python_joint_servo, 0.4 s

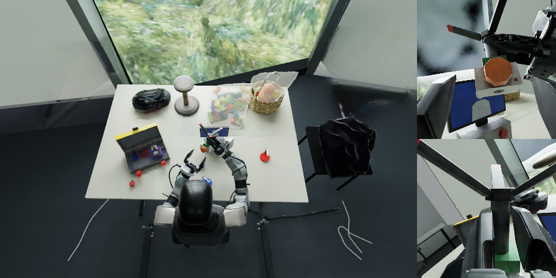R joints -32 -17 -2 -3 58 31 25, 381 -34 224, 65 71 27, 72 -47 -50, 16. L joints -11 13 -23 4 -12 -36 -11, 312 16 178, 69 -52 50, -56 -82 -10, 66. Camera -144 -41 1193, 47 1 -88, 1 -100 0
right.servo_j([-0.564, -0.300, -0.030, -0.051, 1.018, 0.535, 0.431])
right.gripper.move(0.016)
left.servo_j([-0.191, 0.234, -0.405, 0.072, -0.210, -0.626, -0.185])
left.gripper.move(0.066)

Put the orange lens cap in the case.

right.servo_j([-0.565, -0.302, -0.031, -0.051, 1.019, 0.536, 0.432])
right.gripper.move(0.000)
left.servo_j([-0.189, 0.233, -0.402, 0.077, -0.213, -0.628, -0.184])
left.gripper.move(0.063)
